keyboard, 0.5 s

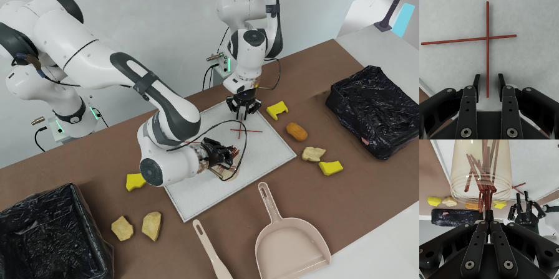R 67 827 465, 59 62 52, -66 0 75, 2. L 131 943 684, -3 98 -17, -99 0 16, 28. Camera 961, 0 85 52, 100 0 0

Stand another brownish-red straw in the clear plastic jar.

R> d1 s1 z25 L> d1 f1 w1 x27
